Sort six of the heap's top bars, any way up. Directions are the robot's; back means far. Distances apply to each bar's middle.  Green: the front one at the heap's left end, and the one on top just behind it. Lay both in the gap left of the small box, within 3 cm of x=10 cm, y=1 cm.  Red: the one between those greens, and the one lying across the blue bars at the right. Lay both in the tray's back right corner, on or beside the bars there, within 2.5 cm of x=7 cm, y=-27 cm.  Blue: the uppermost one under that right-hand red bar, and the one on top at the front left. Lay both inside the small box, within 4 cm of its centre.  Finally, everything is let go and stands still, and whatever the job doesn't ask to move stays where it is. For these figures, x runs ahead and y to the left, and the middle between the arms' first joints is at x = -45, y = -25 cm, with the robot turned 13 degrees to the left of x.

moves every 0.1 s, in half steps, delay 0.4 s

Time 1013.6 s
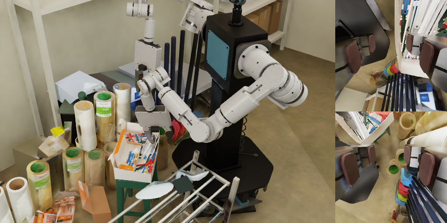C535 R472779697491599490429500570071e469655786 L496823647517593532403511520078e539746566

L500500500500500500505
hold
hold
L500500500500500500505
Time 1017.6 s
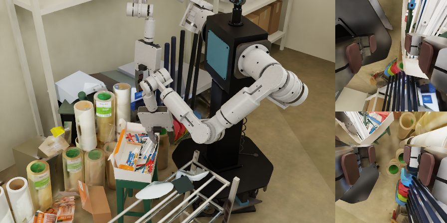C535 R472779697491599490429500570070e469655786 L499826649518593532403512520078e541748567

hold
hold
L500500500500500500506
hold
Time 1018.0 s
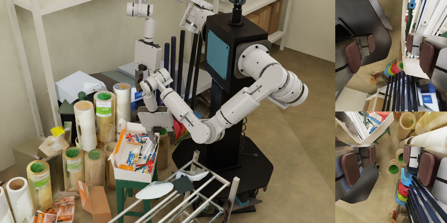C535 R472779697491599490429500570070e469655786 L499826649518593532403512520081e541748567

hold
L500500500500500500505
hold
hold
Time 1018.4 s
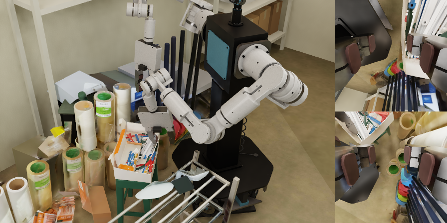C535 R472779697491599490429500570071e469655786 L499826649518593532403512520078e541748567

L500500500500500500506
hold
hold
L500502500500500500505
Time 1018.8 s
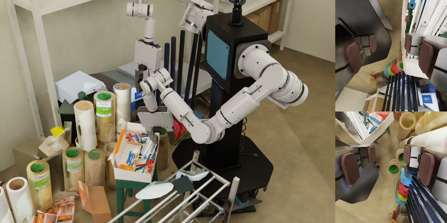C535 R472779697491599490429500570070e469655786 L499826649518593532403512520078e541748567

L501504498
L503504499
L502506501500500500505
L500506500
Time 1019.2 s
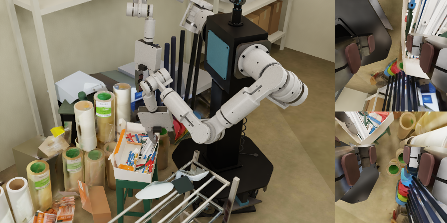C535 R472779697491599490429500570070e469655786 L499826650518593532403512520081e541748567

hold
L500502500498500499505
L500504500
hold
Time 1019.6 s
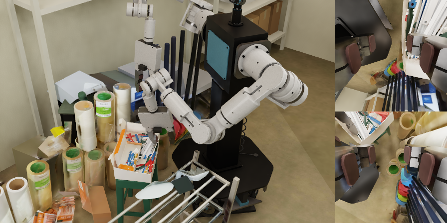C535 R472779697491599490429500570071e469655786 L499826650518593532403512520077e541749567

L500504500500500500505
hold
L500504500
L500500500500500500505
